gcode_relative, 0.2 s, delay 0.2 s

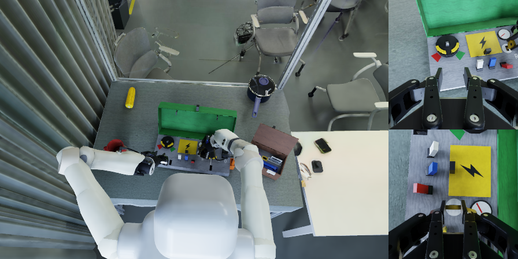R 474 -36 85, 3 43 -90, 100 -6 1, 28. L 407 166 185, 60 -16 -79, -26 -97 0, 38. Camera -22 -19 1273, 47 2 -88, 5 -100 1

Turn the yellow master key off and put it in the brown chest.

T1 G91 G1 X-2.2 Y-9.0 Z17.1 A0.0 B0.3 C-4.1 S0.1
T2 G91 G1 X-0.8 Y-0.4 Z-0.7 A-0.2 B0.2 C0.2 S38.8
